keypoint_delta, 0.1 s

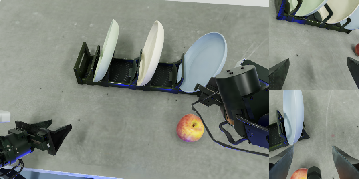R 214 470 316, 15 68 72, 88 23 -40, 59. L -191 536 274, 64 37 67, 74 -53 -41, 88. Camera 623, 0 81 58, 100 0 0

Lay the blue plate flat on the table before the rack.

R471478550561534466530502458
